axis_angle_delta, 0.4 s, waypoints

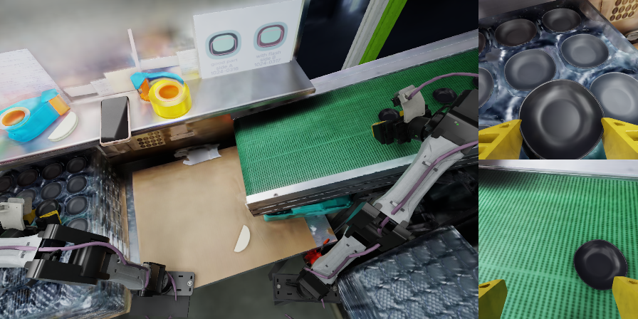R 393 -431 365, 77 21 -60, 40 -90 19, 78. L 141 532 241, 85 -2 -53, -3 -100 -1, 57. Camera -90 -33 927, 52 3 -85, 3 -100 -2

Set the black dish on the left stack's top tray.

right position: 0.8 -3.6 0.3; rotation: -0.29 -0.15 -0.94 7.0; gripper: 7.8
left position: 0.0 0.6 -0.9; rotation: -0.39 -0.76 0.52 2.6; gripper: 5.0
